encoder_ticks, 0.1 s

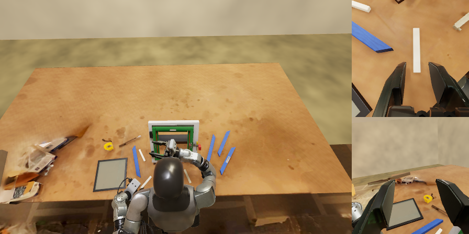R joints -56 -23 18 -36 70 37 8, 215 100 300, 14 96 23, 98 -11 -14, 56. L joints 55 22 36 -52 -11 20 -58, 80 193 36, 52 -44 -73, -64 -77 1, 32. Camera -81 -14 1034, 55 0 -84, 0 -100 0
1416,1782,2253,1641,2846,2474,2141,56,2678,2293,2453,1454,1925,2276,1384,32

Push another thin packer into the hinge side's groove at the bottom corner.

1416,1782,2253,1641,2846,2474,2141,56,2672,2288,2432,1470,1940,2264,1392,32
